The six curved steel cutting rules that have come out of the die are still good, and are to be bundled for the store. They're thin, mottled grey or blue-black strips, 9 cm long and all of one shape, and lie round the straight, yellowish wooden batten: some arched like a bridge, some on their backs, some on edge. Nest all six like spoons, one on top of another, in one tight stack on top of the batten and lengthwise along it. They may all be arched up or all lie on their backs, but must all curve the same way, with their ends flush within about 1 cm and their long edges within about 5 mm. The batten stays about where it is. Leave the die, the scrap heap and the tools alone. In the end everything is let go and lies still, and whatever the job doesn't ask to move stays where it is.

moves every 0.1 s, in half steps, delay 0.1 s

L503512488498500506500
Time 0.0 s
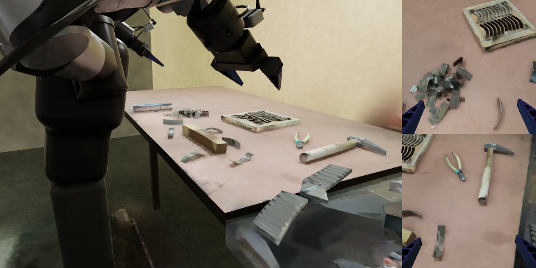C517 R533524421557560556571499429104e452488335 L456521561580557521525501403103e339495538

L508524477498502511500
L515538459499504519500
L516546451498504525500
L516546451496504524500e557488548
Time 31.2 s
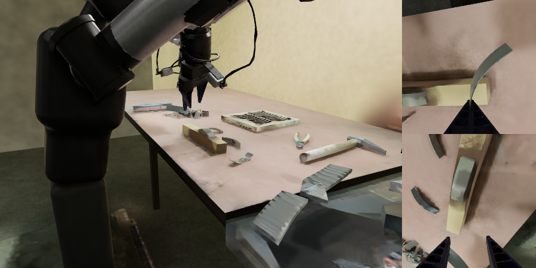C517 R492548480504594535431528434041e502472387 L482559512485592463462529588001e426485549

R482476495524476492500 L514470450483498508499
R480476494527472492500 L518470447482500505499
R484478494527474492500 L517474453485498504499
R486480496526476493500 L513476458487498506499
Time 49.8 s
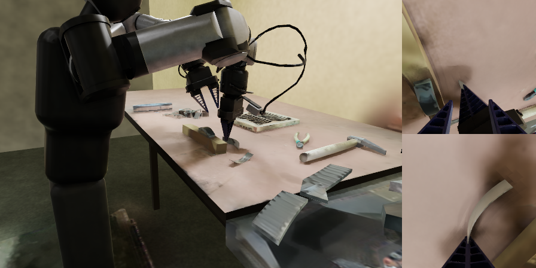C517 R520580485499600500450500413001e510494421 L508557503537591484588471537041e425482549

R503480495 L493486493495534489500
R501456491507496497500 L493484496495534489500
R496436485514492497500 L494484498495532489500
R496454488511494498500 L497490498497518493500
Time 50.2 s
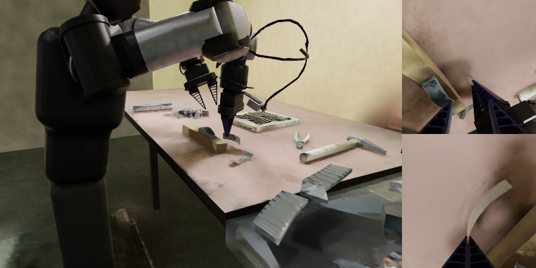C517 R520574483500600504452503412001e510491417 L506554502538588472592464514041e421486553

R487456491515492496500 L497492498499518494500
R479444488523488494500 L494488494498528492500
R483448489521488494500 L497488501497520493500
R471454500522486496500 L496488499496522492500
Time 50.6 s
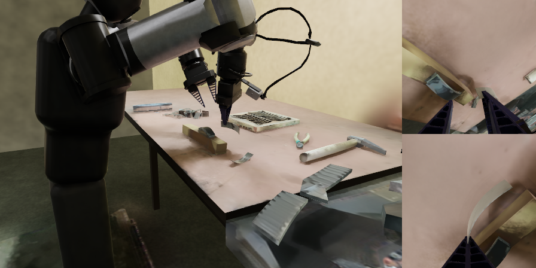C517 R517563480503598518458518411001e510485402 L506552502538585464591459498041e419489555

R460448509529482493500 L493486496497532491500
R474464507519488493500 L497490501496518495500
R472474510519488493500 L498490496496520495500
R462466521529484493500 L493486493497532491500e507500497
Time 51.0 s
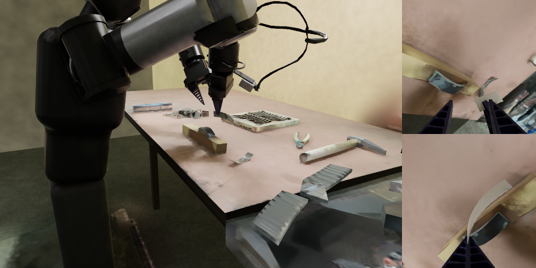C517 R511556482504594533467532411001e509482393 L505549502536582456587454484041e419491556

R457466522529482493500 L493484496495534489500e508498496
R461474519524482492500 L493486500497534491500
R465478520522484493500 L495486497497536491500
R469480518521486494500 L496484495495536489500
